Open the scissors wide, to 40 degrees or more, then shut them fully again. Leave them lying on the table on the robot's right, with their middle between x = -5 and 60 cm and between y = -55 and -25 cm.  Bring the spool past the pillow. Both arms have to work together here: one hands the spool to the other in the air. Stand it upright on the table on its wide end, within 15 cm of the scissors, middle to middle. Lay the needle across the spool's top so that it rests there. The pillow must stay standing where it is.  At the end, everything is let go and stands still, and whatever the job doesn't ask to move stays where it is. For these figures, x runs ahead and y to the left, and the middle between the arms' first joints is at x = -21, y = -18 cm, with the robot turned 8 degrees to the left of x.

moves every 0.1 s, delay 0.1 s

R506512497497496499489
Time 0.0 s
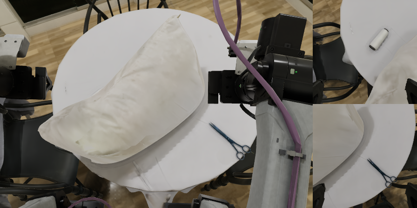C564 R542616320501588548600500498090 L422616321499587549600502499090

R512524494494491498489
R516536490491487497483
R517539489490483496489
R513535492491482497494
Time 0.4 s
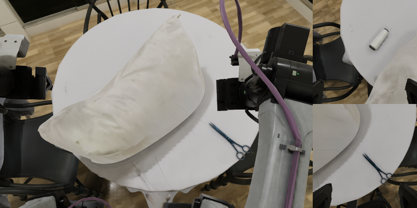C564 R547624318501591541600497503071 L422616321499587549600502499090

R513535492492481497489
R514537491492481498489
R514538489491481498494
R514538489491480498488
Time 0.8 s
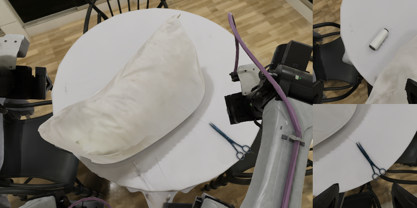C564 R553635314500595532598494517058 L422616321499587549600502499090

R514539489491480498488
R515539488491480499494
R517539487491480498482
R519539486491480498483
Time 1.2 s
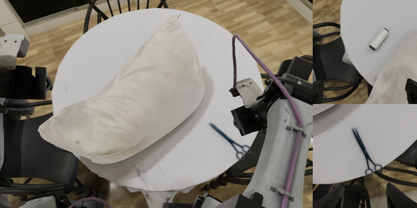C564 R558647311498597523594494533042 L422616321499587549600502499090

R517536486491481497491
R518537485490480497500
R518538484490480497500
R518536483490481498500
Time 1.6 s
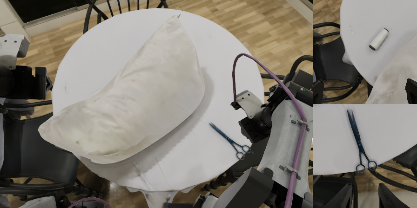C564 R565658308498599515587494549029 L422616321499587549600502499090

R515537483490483498500
R512534485491484498500
R509532486492486499500
R507528487493489500500
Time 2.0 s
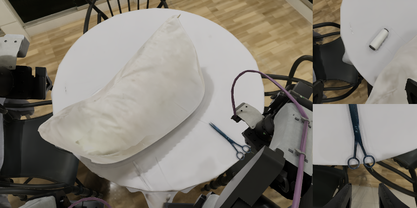C564 R570669305500600507579496562029 L422616321499587549600502499090

R504518490495492501500
R500516491496494501500
R497515492496496502500
R495517490496498503500
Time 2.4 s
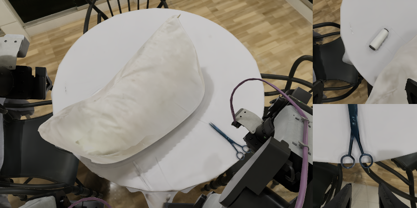C564 R573675304502600505574495567029 L422616321499587549600502499090

R495516490495498503500
R495515491496499503500
R495514491496499503500
R494514491496499503500
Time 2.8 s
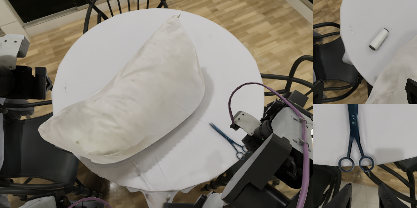C564 R573678303502600504573495568029 L422616321499587549600502499090

R494513490496499503500
R494510491496499503500
R494508490496499503500
R494506491495499504500
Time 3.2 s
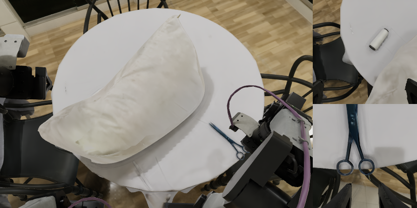C564 R573681304503600505573495568029 L422616321499587549600502499090

R493506490495499504500
R493505490495500504500
R493504490496500504500
R493504490496500504500
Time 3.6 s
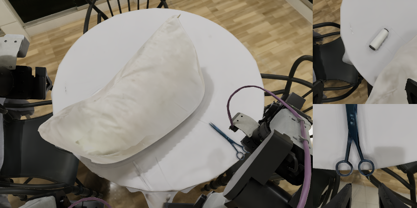C564 R573681303502600504573495569029 L422616321499587549600502499090

R494503491496500503500
R494502493497500503500
R496501496
R498501498
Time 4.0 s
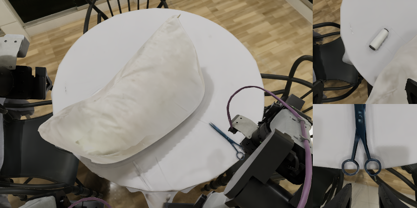C564 R572682301500600501573499569029 L422616321499587549600502499090

hold
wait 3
R500506502
R499511502
R499514503
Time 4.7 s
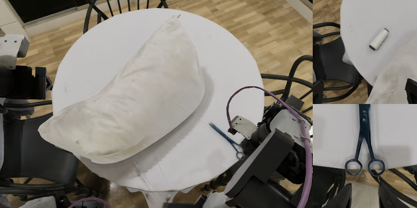C564 R572683300499600499573501569029 L422616321499587549600502499090

R501512506
R503510509503500498500
R504506509503500497500
R504506508503500497500
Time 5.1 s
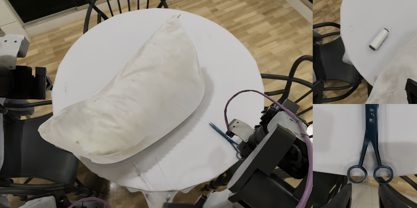C564 R571687300498600498573503569029 L422616321499587549600502499090

R504507507503500498500
R503508507503500498500
R503507506
R503503507502500498500
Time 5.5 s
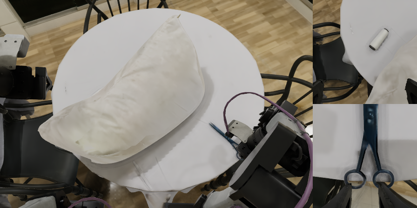C564 R571689300498600498573503569029 L422616321499587549600502499090

R504501507502500498500
R504500507502500498500
R504499507503500498500
R504499507503500498500
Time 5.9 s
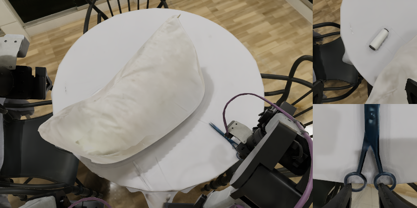C564 R571690300498600498573503569029 L422616321499587549600502499090

R503499506
R502499505
R501499504
R500499503
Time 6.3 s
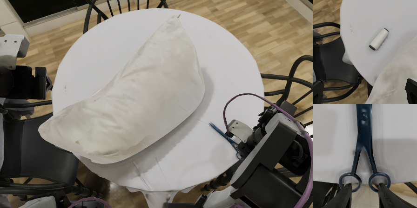C564 R572690301499600500573501569029 L422616321499587549600502499090

R500499502
R500499502
hold
R500499502
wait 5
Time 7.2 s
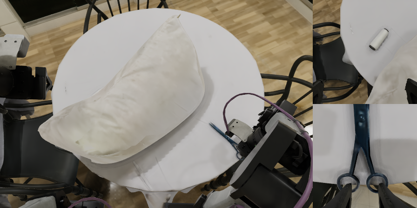C564 R572690301500600501572500569029 L422616321499587549600502499090

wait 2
R499501499
R499502499
R499503499
R499505499
R499506498
R498507498
R498508497
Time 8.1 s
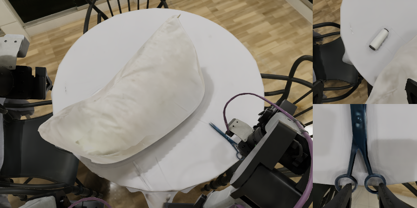C564 R572690302500600501572499569029 L422616321499587549600502499090

R497508496
R497509496
R496509495
R496508495
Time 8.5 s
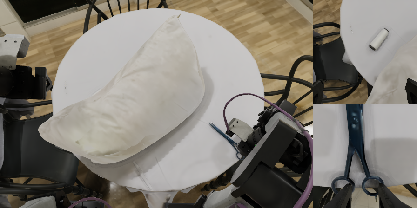C564 R573691302500600502572499569029 L422616321499587549600502499090

R496508495
R496508495
R496508495
R496508495
R496508495
R496508495
R496508495
R496508495
R496508495
R496508494
R496508494
R495508494
R498499497
R500490500
R498489499
R496488497
R494490496
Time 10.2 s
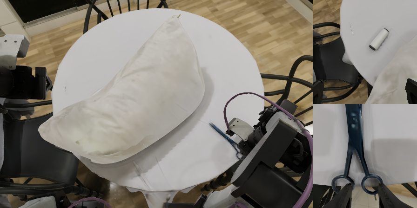C564 R573690302500600501572499569029 L422616321499587549600502499090

R495492496
R497493498
R498496497
R498498497
R498498498
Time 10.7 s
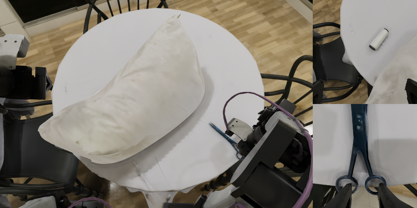C564 R572690302499600500572501569029 L422616321499587549600502499090

R499497499
R500496500
R500496500
R500496500
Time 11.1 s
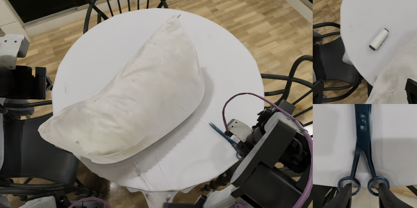C564 R571691302499600500573501569029 L422616321499587549600502499090

R500496500
R500496500
R500496500
R500496500
R499498499
R499499499
R499500498
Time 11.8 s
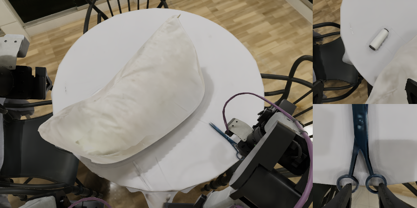C564 R572690302500600501573499569029 L422616321499587549600502499090

hold
hold
hold
hold
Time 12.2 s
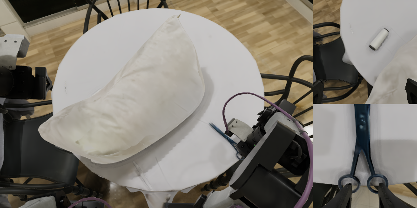C564 R571690302499600501573500569029 L422616321499587549600502499090

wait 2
R501501498
R503502497
R503504497
R503504498
R503505500
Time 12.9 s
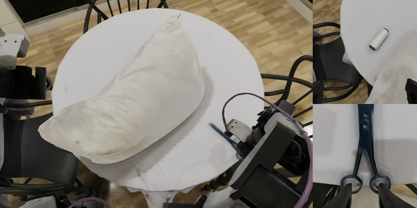C564 R571690301499600500573501569029 L422616321499587549600502499090

R504506500
R504506501
R504507501
R504507501
